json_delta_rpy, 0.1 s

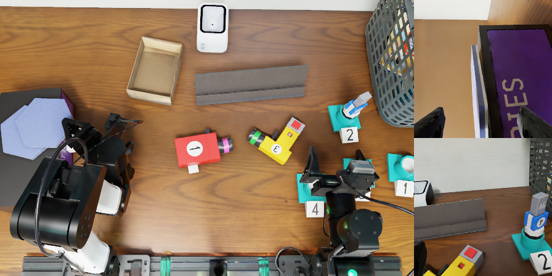R 243 -256 182, 100 -4 -8, -4 -100 -4, 98. L 321 343 111, 66 74 -15, -11 -10 -99, 55. Camera 26 34 900, 33 -2 -94, 0 -100 2

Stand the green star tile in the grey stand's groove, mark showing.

{"left": {"position": {"x": 1.3, "y": 1.1, "z": -0.7}, "grip": 0.57}}
